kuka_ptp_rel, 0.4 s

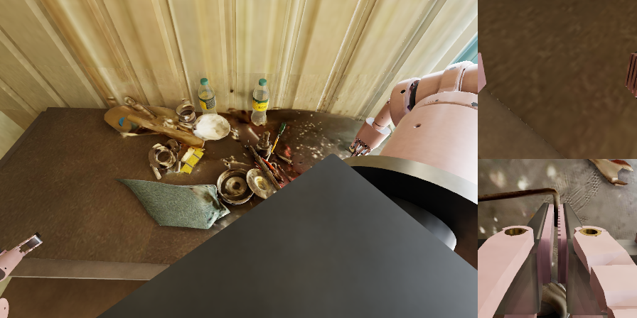R joints -133 65 161 -90 54 101 49, 191 -742 69, 0 0 -100, -100 7 0, 3. L joints -82 -99 94 -100 18 43 -27, 586 435 97, 76 -1 -65, 2 -100 4, 81. Torso joints 189. Base. Head -35 54. Camera 52 -36 791, 47 -33 -82, -58 -81 0

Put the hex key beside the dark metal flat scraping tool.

R: PTP_REL {A1 -9.53, A2 -7.00, A3 3.69, A4 22.71, A5 8.79, A6 -8.90, A7 -7.24}
R: GRIP(0.0)
SET_base({forward 0.0, left 0.0, turn_left -0.04})
